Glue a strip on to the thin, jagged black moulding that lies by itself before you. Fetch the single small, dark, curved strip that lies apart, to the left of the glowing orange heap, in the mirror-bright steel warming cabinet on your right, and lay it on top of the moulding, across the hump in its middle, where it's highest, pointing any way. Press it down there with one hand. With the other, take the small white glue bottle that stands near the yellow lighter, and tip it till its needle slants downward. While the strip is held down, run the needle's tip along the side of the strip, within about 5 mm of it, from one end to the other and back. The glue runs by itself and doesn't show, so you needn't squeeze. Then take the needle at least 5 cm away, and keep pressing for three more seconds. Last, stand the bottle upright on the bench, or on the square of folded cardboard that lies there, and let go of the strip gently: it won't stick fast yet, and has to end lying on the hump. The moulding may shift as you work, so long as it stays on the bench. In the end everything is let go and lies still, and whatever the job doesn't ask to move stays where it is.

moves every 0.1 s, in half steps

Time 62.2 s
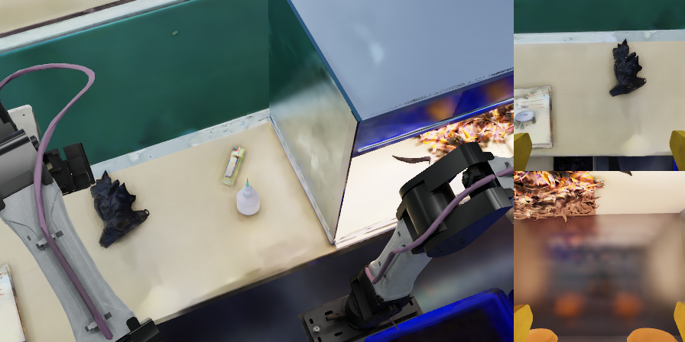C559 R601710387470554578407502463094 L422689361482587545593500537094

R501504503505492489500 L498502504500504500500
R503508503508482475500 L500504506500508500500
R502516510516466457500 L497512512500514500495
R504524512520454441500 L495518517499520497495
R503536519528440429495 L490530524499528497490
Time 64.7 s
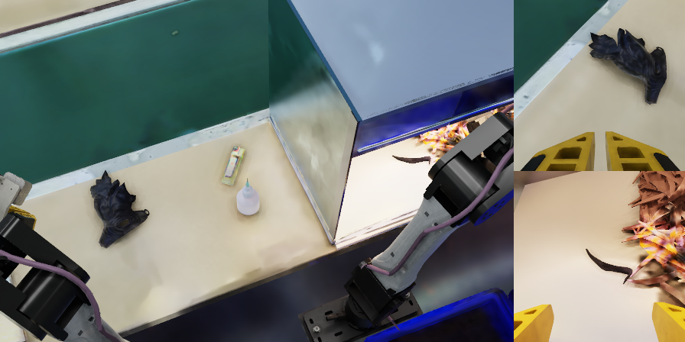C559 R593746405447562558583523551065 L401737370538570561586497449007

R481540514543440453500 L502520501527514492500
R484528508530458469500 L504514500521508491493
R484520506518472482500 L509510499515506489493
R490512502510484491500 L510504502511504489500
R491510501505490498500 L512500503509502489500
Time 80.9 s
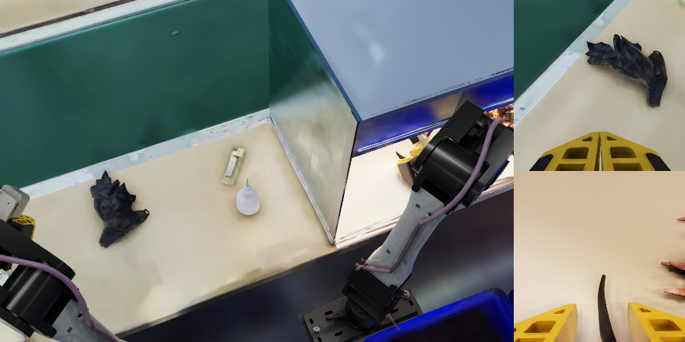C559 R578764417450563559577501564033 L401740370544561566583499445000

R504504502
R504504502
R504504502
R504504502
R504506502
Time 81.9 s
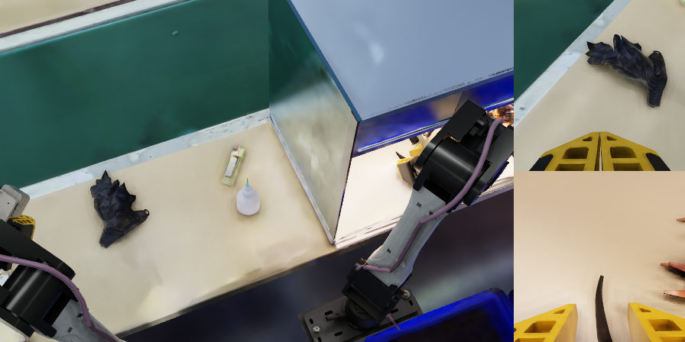C559 R578764417449562560577501564033 L401740370544561566583499445000

R503512497
R503514497
R502516494
R502516494
R500500500500500500500
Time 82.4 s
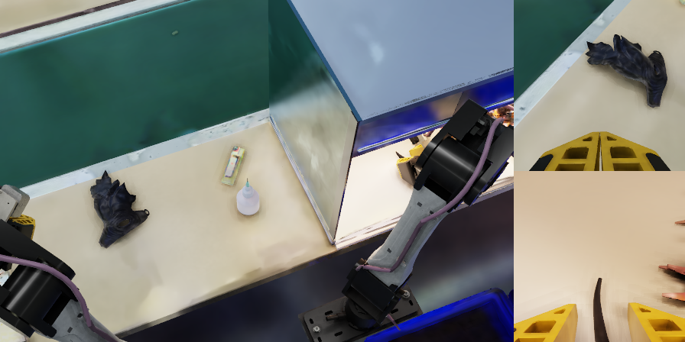C559 R578764418449561560576500564033 L401740370544561566583499445000

hold
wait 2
R500500500500500500495
R500500500500500500495
R500500500500500500495
R500500500500500500495
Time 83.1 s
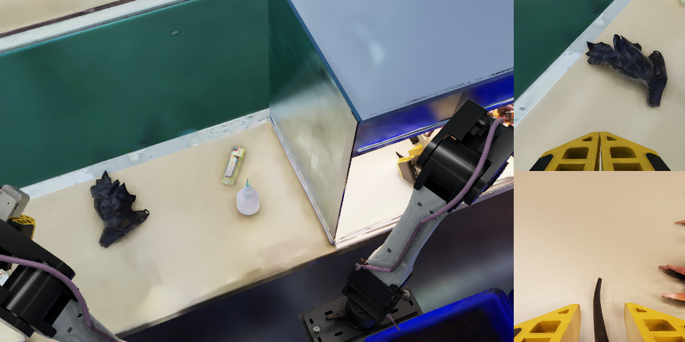C559 R578764418449561560576500564027 L401740370544561566583499445000

R500500500500500500495
R500500500500500500495
R500500500500500500495
R500500500500500500495
R500500500500500500495
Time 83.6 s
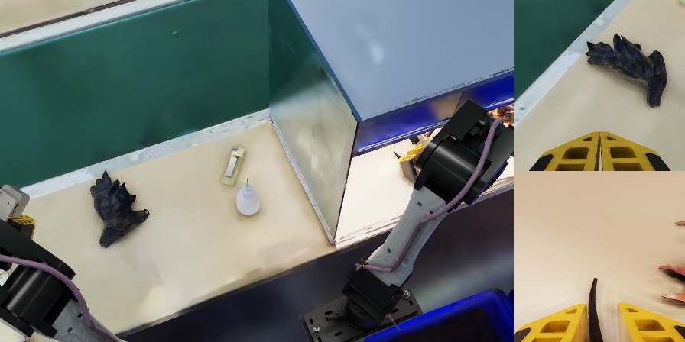C559 R578764418449561560576500564019 L401740370544561566583499445000

R500502500500500500495
R501502498500500500495
R501502498498500499495
R501502498498500499495
R501502498498500499495
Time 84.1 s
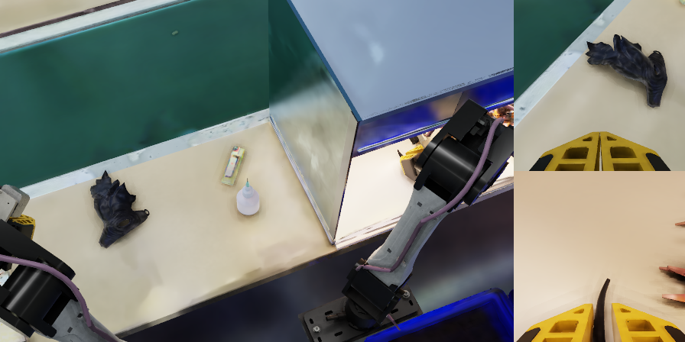C559 R578764418449561560576500565011 L401740370544561566583499445000

R501502498498500499495
R503502499498500499495
R502502501498500499495
R502502501498500499495
R502502501501500498508
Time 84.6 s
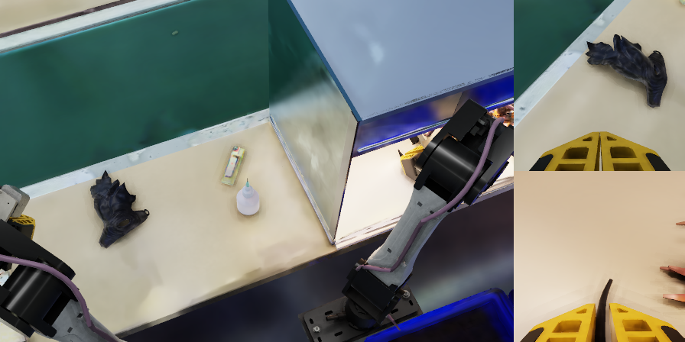C559 R578764418448561560576501565009 L401740370544561566583499445000

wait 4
R506492502502502496500
R510484502505502493500
R518468503508504490500
R528450505512506486500
R540436502516510483500
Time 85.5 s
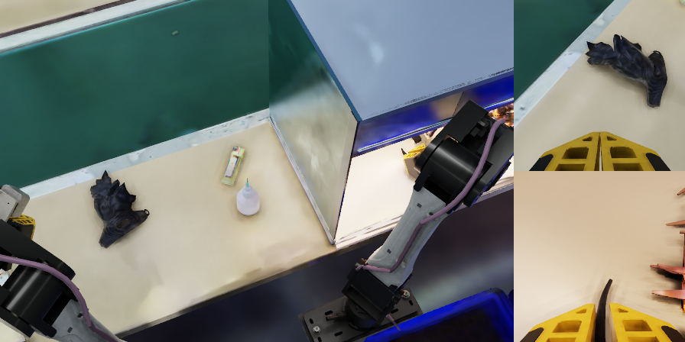C559 R580762418451561562577497563009 L401740370544561566583499445000

R546430498518512482500
R541442495515512485500
R531456493511510489500
R515472495507504494500
R505480498
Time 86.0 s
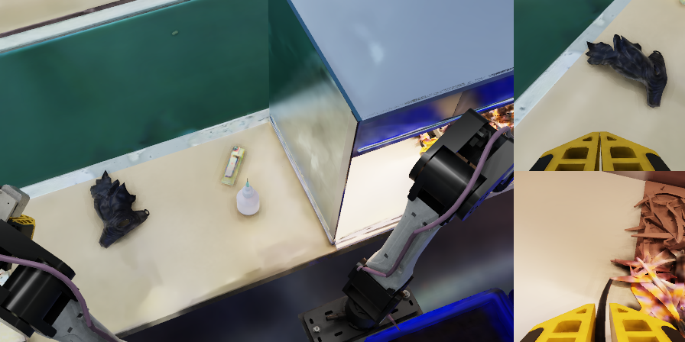C559 R587755417459560569580488558009 L401740370544561566583499445000

R501482498
R500480500
R500482500
R500482500
R500482500
R500486500
R499494497
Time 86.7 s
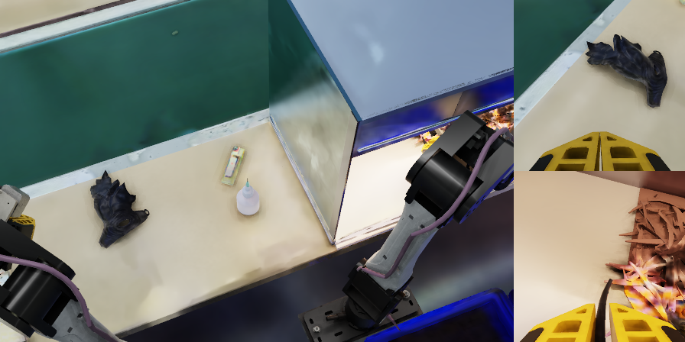C559 R588752418461559570580485558009 L401740370544561566583499445000

hold
R496502498
hold
hold
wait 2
R495496487490510509500
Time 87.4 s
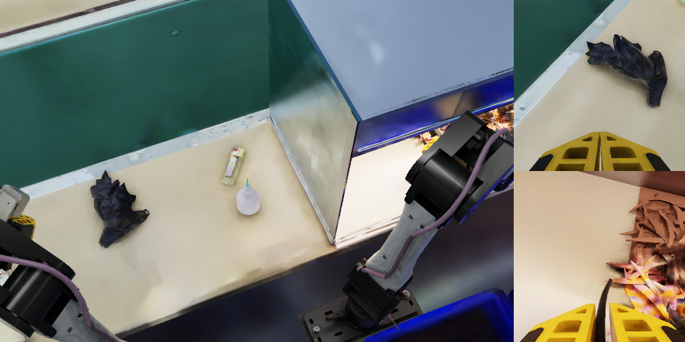C559 R588753417461559570580486558009 L401740370544561566583499445000

R489492474480520518500
R477478445464540528500
R473468424452556536500
R463462396444574541500
R456464382438586545500
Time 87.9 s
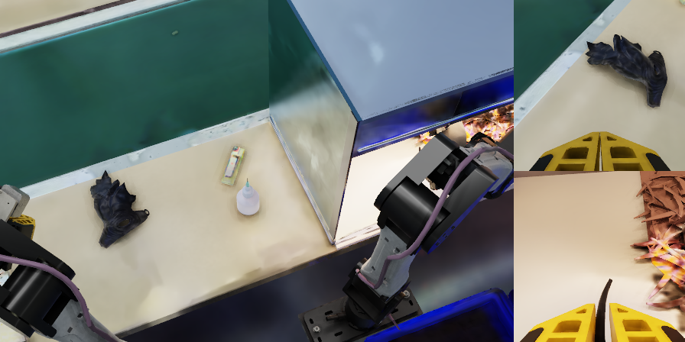C559 R581745405468566568593508535009 L401740370544561566583499445000

R447476372437594547500
R446486371439600546500
R452492376451608540500
R457490380460614533500
R466484390477616525500
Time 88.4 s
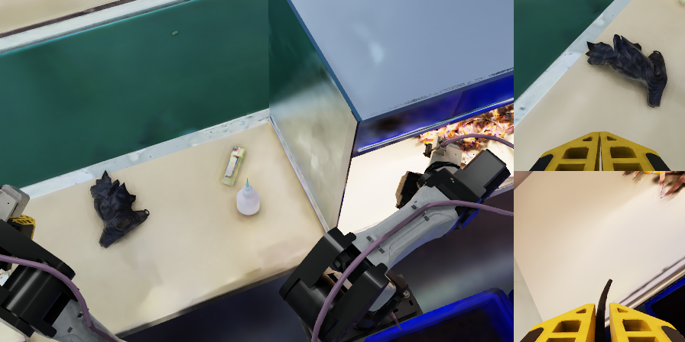C559 R570737382494577563592528474009 L401740370544561566583499445000

R471478399488616519500
R460482409490602524500
R449484414490590535500
R433482416474568547500
R424462416465554553500
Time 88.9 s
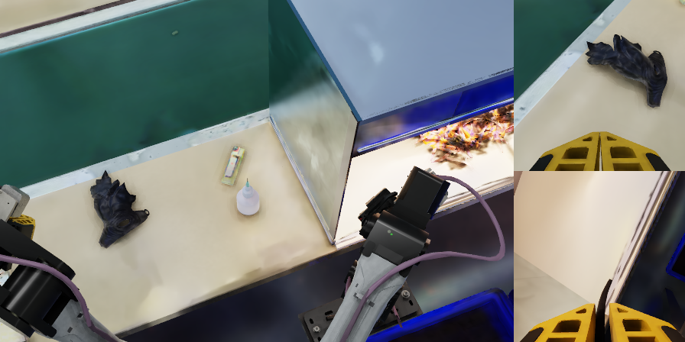C559 R554731367507581558568539438009 L401740370544561566583499445000

R419446418454536552500
R419446418446528551500
R415458419439514546500
R407464422439500542500
R406476419443488533500
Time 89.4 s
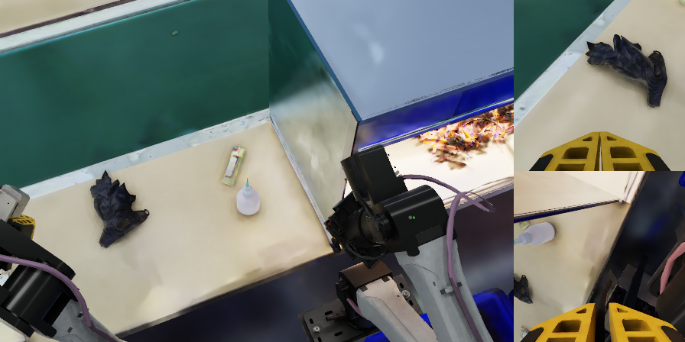C559 R532720351473593527566538434009 L401740370544561566583499445000

R402480422445480527500
R401480446463474517500
R401476474479474509500
R392470531511476500500
R382468574533476499500
